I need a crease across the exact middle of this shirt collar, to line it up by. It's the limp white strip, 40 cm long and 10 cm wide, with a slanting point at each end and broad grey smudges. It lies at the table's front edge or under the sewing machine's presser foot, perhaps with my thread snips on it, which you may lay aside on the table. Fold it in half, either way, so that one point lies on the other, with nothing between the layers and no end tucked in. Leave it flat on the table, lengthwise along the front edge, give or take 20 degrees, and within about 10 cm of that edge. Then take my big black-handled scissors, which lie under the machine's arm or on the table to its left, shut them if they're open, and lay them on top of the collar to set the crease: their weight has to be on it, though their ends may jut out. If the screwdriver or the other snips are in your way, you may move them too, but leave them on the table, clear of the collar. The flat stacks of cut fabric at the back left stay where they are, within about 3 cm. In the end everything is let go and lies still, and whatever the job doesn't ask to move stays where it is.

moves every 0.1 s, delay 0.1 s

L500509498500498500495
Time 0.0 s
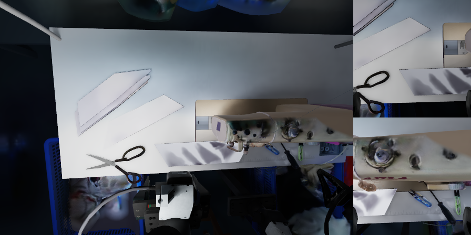C599 R610594206502587549600499499098 L509599204504589545600496501098

L499518497500496500495
L498536492500491500485
L498545491502486501488
L497555490503482502480
L494558493505479502486
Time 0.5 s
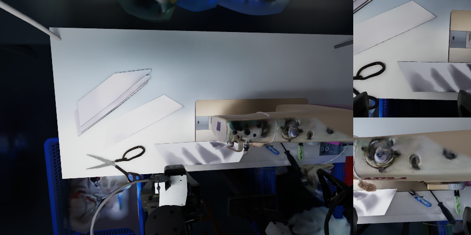C599 R610594206502587549600499499098 L509615199501592540600495508080

L491560496506477503479
L490560498507476503486
L490558500508476503479
L489557501508476503486
L490548503508478504484
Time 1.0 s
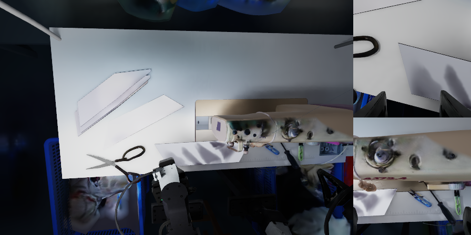C599 R610594206502587549600499499098 L509645192491593536595497531046

L490540504508480504491
L491525507509484503492
L491517507507487503500
L493507508506491502500
L495501507504494502500
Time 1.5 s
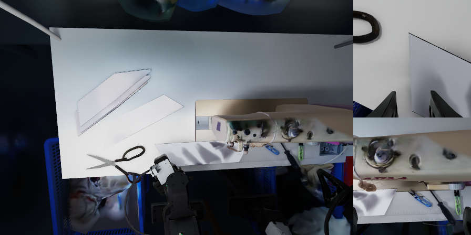C599 R610594206502587549600499499098 L507661190482591537588498548031

L496498504503496502500
L497499502501497502500
L497500500
L497500499
L498500499
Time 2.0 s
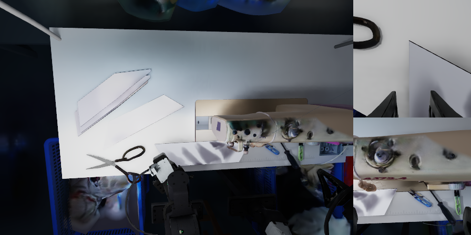C599 R610594206502587549600499499098 L507661192480590539586498551031

hold
hold
hold
hold
L499507502
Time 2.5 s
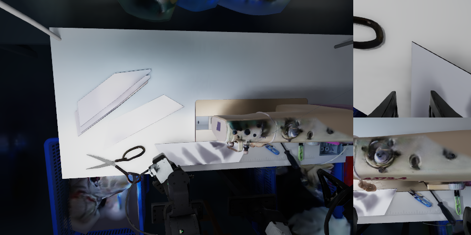C599 R610594206502587549600499499098 L506661192478590539585498552031

L498515504
L498523505
L498527506
L498522507503501500500
L498517508504501500500
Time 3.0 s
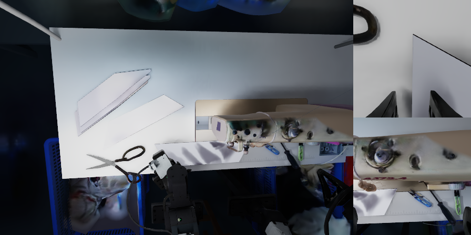C599 R610594206502587549600499499098 L506669191478591535585500552031

L498510509505500500500
L498506509505501500500
L498503507504501500500
L499501504
hold
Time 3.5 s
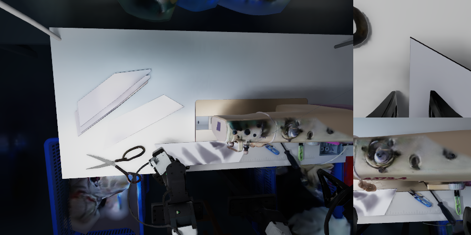C599 R610594206502587549600499499098 L506673193478590538585499552031

hold
hold
L500501500500501499469
L500501500499501499469
L501501499499501499488
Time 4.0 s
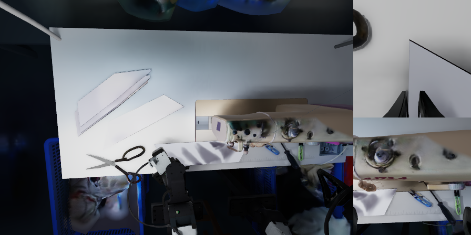C599 R610594206502587549600499499098 L505673193478589539585498552011

L501501500499501499492
L502501500499501499492
L502501500500501499492
L503490499499500502492
L503478499499500505492
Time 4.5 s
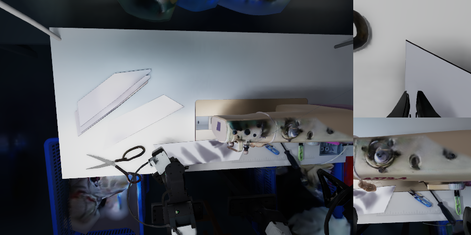C599 R610594206502587549600499499098 L505673193478589539585498552009

L496453499502500510492
L487431501506499515492
L474416499509497518492
L467414494509497519492
L463417489507498519492
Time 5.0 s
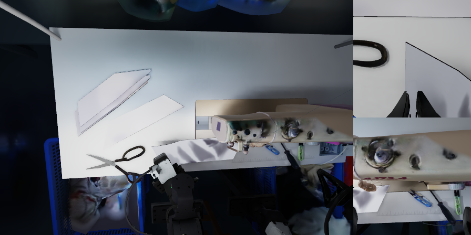C599 R610594206502587549600499499098 L503653196470582548586503550009

L461419487506498519492
L464416489506500520492
L467414491507501521492
L473411493506500524492
L478408494505499527492
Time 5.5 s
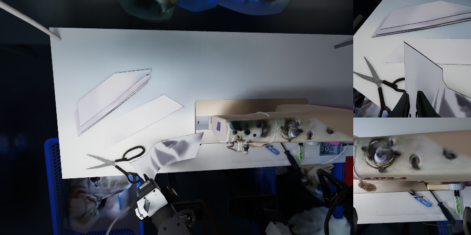C599 R610594206502587549600499499098 L490621194453568557584514553009

L484406494503497530492
L487407493501495532492
L502422492500493528492
L514436490500492524492
L536473490499493513492
